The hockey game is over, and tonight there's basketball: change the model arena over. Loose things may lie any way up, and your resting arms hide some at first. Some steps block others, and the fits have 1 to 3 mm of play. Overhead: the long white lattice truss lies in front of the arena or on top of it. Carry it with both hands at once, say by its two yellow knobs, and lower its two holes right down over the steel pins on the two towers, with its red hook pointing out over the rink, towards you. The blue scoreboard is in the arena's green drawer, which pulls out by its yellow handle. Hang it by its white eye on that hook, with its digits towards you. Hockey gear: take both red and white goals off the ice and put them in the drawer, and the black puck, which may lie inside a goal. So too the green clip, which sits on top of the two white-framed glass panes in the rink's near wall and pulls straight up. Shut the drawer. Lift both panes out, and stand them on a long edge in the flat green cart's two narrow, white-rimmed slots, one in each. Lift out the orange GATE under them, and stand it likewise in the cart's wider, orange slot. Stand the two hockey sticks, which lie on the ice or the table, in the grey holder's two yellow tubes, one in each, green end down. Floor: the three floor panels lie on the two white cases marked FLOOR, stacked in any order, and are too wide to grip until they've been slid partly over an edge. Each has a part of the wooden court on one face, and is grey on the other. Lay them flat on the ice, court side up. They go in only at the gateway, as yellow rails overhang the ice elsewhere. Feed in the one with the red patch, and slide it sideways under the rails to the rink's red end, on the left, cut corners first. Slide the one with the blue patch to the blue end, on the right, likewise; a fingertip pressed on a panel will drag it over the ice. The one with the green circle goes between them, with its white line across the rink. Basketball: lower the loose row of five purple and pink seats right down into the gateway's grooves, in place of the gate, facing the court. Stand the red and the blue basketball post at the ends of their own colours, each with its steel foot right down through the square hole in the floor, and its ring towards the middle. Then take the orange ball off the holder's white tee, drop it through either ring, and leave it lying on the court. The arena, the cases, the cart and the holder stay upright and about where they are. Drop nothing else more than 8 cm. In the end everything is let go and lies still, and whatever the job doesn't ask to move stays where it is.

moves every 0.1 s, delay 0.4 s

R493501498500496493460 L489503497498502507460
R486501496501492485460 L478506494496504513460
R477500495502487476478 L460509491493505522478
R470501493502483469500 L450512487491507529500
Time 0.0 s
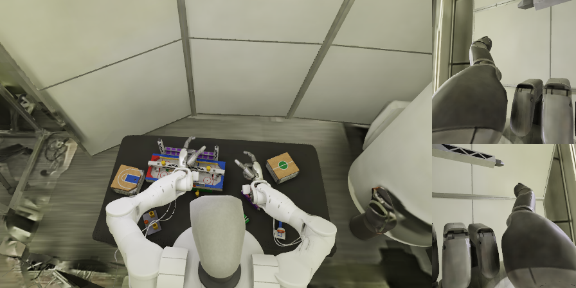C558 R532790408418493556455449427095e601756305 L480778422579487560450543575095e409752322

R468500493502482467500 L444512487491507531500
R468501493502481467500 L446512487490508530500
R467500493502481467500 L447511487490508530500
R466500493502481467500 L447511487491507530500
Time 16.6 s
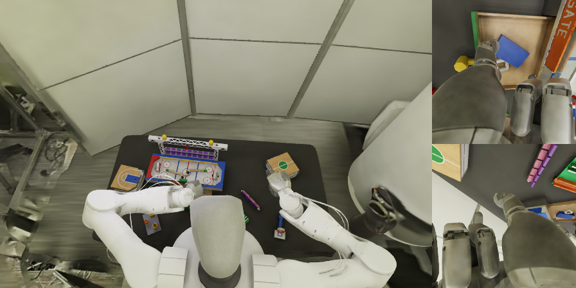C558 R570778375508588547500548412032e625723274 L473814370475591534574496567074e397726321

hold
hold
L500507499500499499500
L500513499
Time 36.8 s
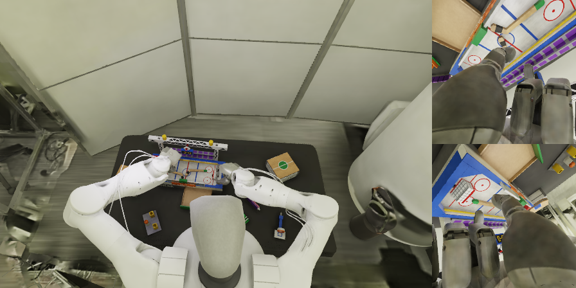C558 R501792384460592502492499400025e594732321 L447784398493597524516477596024e394703311

R454505500496498504500e460496513 L439492481508491497500
R469501500498499502500 L440491479508492499500
R486501500 L442489476509492501500
R496501498 L444489473508492503500
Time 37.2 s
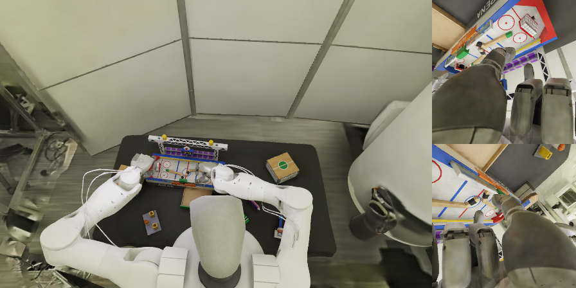C558 R478794385453588494496491401025e577736329 L423782394501594535498465594024e379714290

L460491478505495503500e506505467
Re497490502 L475494485503497503500e502493480
Re497490502 L489497493
R499498501 L497500498
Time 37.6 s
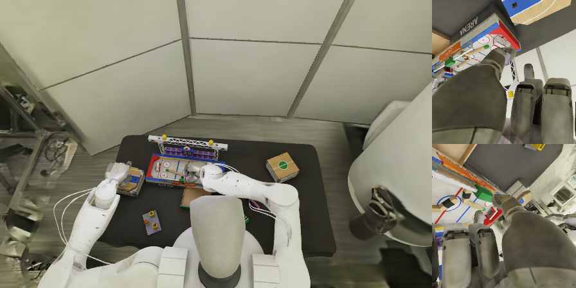C558 R464796385450586489498486401025e565736332 L398777384497588547487453587024e378737262

hold
hold
hold
hold
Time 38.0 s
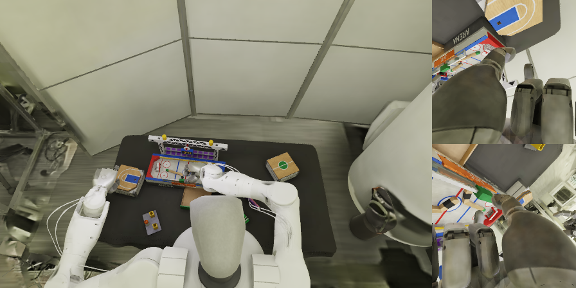C558 R464796385450586489498486401025e564733333 L385774377490585551484448584024e380738252

R496505498500499501500
R493511497
R491515497
R490516498
R493511498e490499501
R496505499e493495502
hold
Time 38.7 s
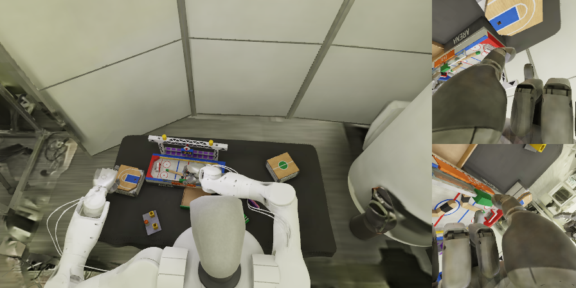C558 R462799384449585488499486401025e563735333 L385774377490585551485448584024e380738252

hold
hold
hold
R500500500499500500474
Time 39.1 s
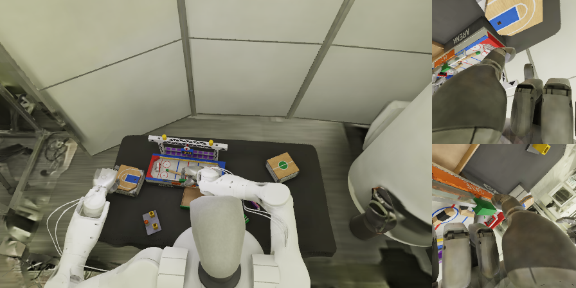C558 R459803383449585488499486401025e559735333 L385774377490585551485448584024e380738252

R500500500499500500474
R500500499500500500493
R500500498500499500493
R500500499500499500493
hold
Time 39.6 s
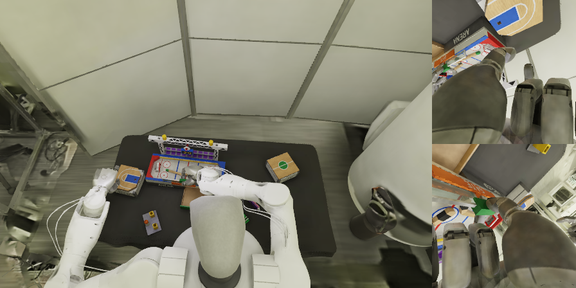C558 R459803384449585488499485401010e559735333 L385774377490585551485448584024e380738252

hold
hold
hold
R500500499500502500493
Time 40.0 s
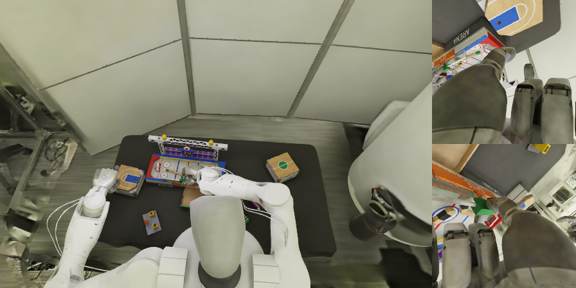C558 R460803384449585488499486401010e559735333 L385774377490585551485448584025e380738252

R500499499500505500493
R500496499500503500493
R500494500
R500496501
Re498494501
Re498494501
hold
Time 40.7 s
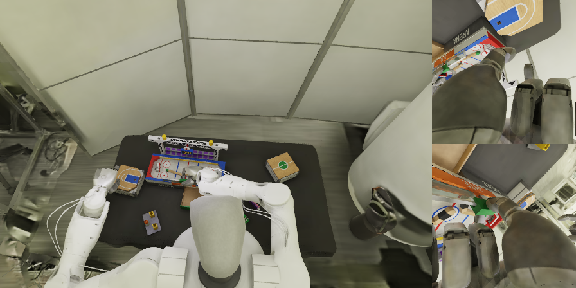C558 R459802383449585490495486401010e559735333 L385774377490585551485448584025e380738252

hold
hold
R500500501500503500493
R501500501500505500493
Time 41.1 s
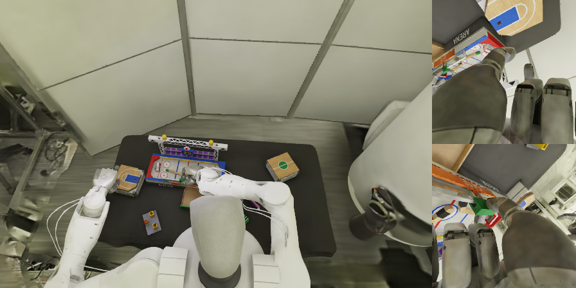C558 R459801383449585490496486401010e559733333 L385774377490585551485448584025e380738252

R501500501500503500493
hold
hold
hold
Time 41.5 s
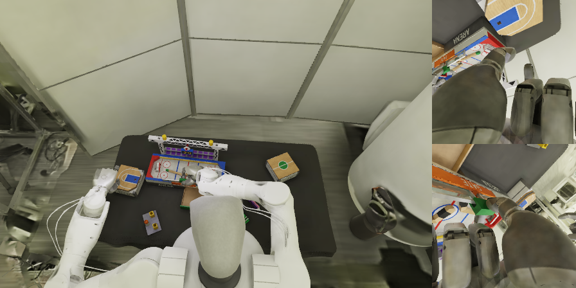C558 R459801383449585491493486401010e559733333 L385774377490585551485448584025e380738252

hold
Re494486502
Re487473504
R499498501e489479502
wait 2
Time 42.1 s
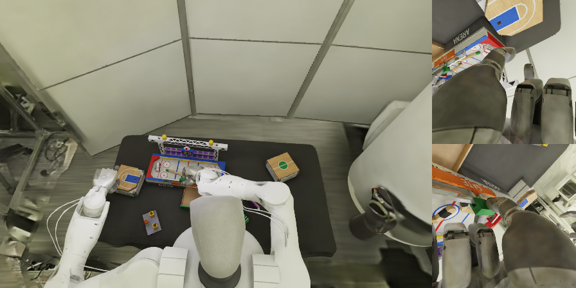C558 R460801383448585492492485401010e558732333 L385774377490585551485448584025e380738252

hold
hold
R500496500
R500492500
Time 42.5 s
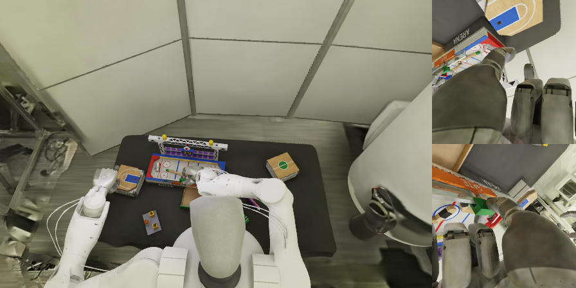C558 R460801384448585492491485401010e555725334 L385774377490585551485448584025e380738252

R500481497
R500472494
R500469481
R500471469e508466496
R501478475e502468496
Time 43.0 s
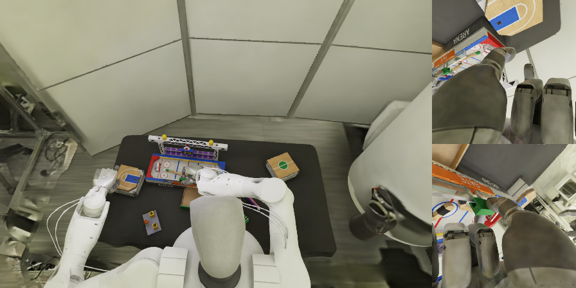C558 R459798383448585492492486401010e556723334 L385774377490585551485448584025e380738252

R501485484
R500493493
hold
hold
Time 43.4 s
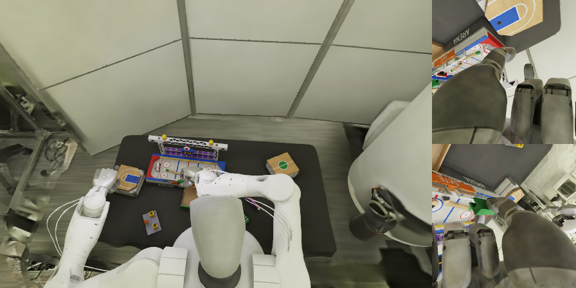C558 R459786374448585492492485401010e559713333 L385774377490585551485448584025e380738252

hold
hold
R509506499e508505500
R529521496500498499493e527516498
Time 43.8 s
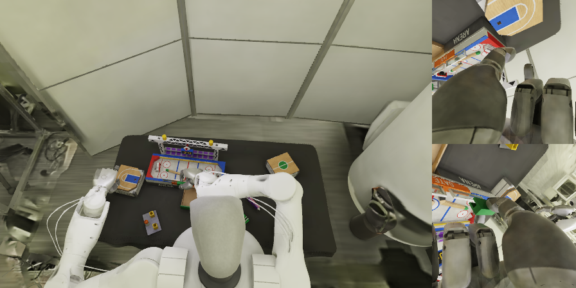C558 R459783371448585492492486401010e561710333 L385774377490585551485448584025e380738252

R550537490500497499493e547528494
R558544480499496500493e556534487
R552540475499496500493e551531483
R534526481e533520486
R514510492e513508493
R503502498
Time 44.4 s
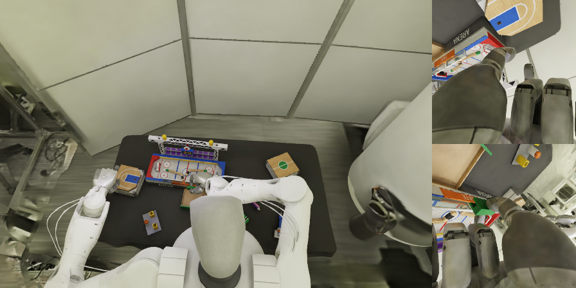C558 R474794368449586490495486401010e573717331 L385774377490585551485448584025e380738252

hold
hold
hold
R500510501
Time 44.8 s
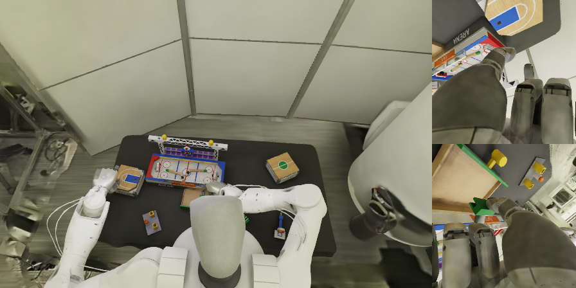C558 R486803362450586488498485401010e585725327 L385774377490585551485448584025e380738252

R500520501500499501493
R499529499
R499534499e485511506
R499524499e486504506
R499512500
R500506500
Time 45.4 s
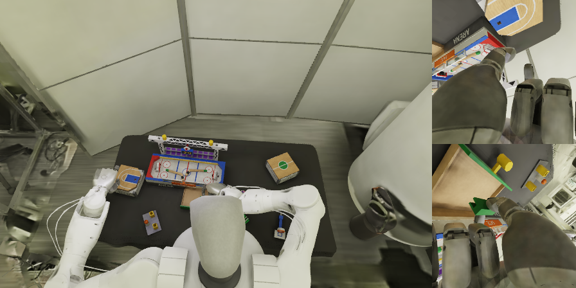C558 R486809362449585488499486401010e584727328 L385774377490585551485448584025e380738252

R500504499
hold
Re496496502
Re496496502
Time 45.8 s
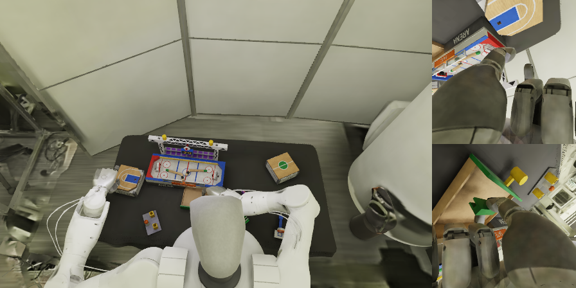C558 R486818362449585488499485401010e580730329 L385774377490585551485448584025e380738252

hold
hold
hold
R499500500500500500519
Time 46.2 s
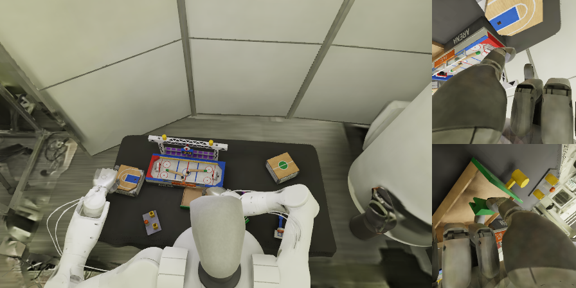C558 R486819362449585488499485401010e579730329 L385774377490585551485448584025e380738252

R500500500500500500519
R500500500500500500513
hold
hold
hold
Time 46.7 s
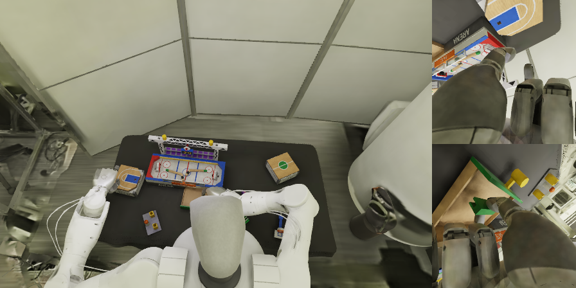C558 R486818362449585488499485401017e579730329 L385774377490585551485448584025e380738252

hold
R505491501
R510483502
R508464512503502500500
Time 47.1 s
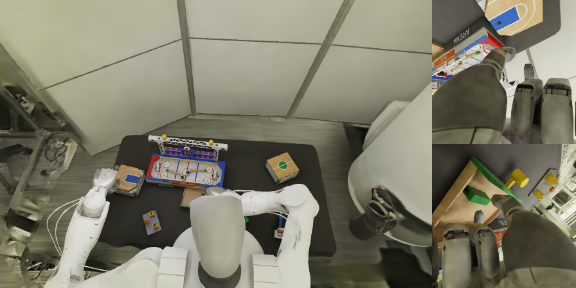C558 R486818362449585488499485401024e579730329 L385774377490585551485448584025e380738252

R502448519504503499500
R492453534508504498500e488466504
R483464545511506498500e472473509
R484489533508505499500
R491511519505503499500
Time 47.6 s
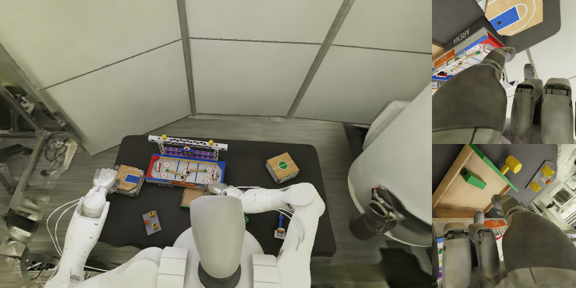C558 R488807365449586491497488401024e581723329 L385774377490585551485448584025e380738252

R497512508
R498503501e494497502
Re496495501
hold
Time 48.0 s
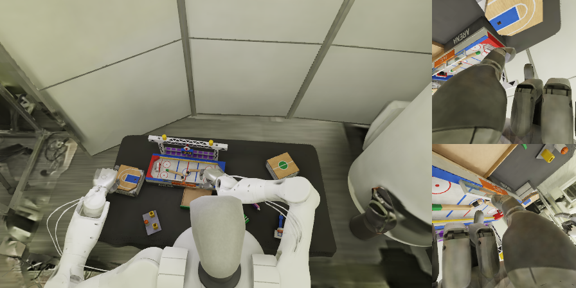C558 R483797380450587505490500401024e575715331 L385774377490585551485448584025e380738252

hold
hold
R498505500500499501493
R495511501499498501493
